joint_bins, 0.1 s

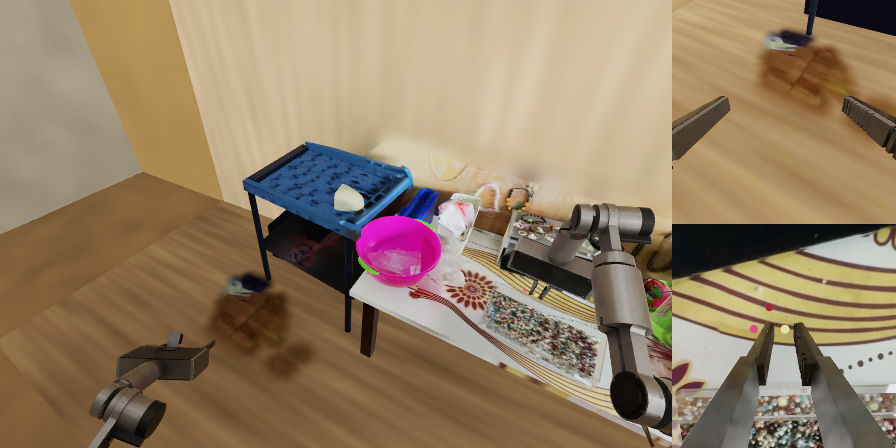R joints 151 -82 -78 -50 -15 93 21, 678 -478 14, 26 -21 -94, -62 -78 1, 17. L joints -80 -89 104 -101 17 44 -20, 602 392 -106, 75 1 -66, 0 -100 -2, 92. Torso joints 89. Base. Camera 140 -1 641, 79 3 -61, 3 -100 -1

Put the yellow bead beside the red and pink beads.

128 128 128 128 128 128 128 45 128 128 128 128 128 128 128 255 128 128 128 128
